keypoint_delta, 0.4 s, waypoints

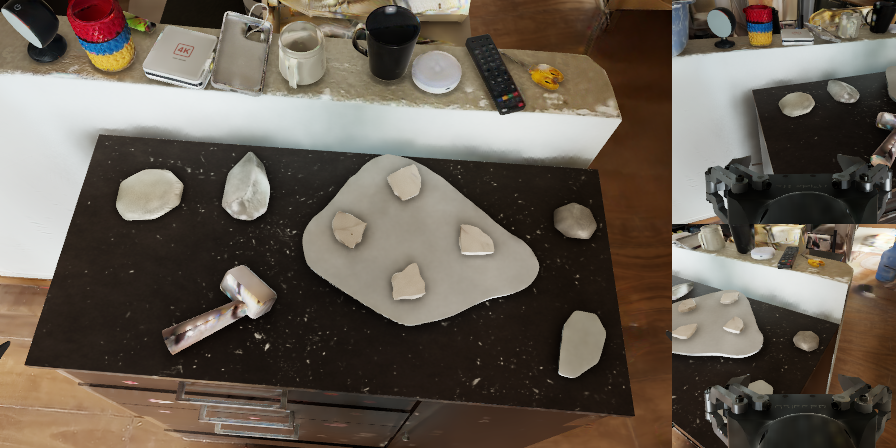R 459 708 231, -38 59 71, 90 4 44, 102. L -450 700 211, 29 58 77, 94 -2 -34, 102. Camera 862, 0 89 45, 100 0 0

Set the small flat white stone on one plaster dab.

R501507536498514477488508495 L527512523503496501503495502
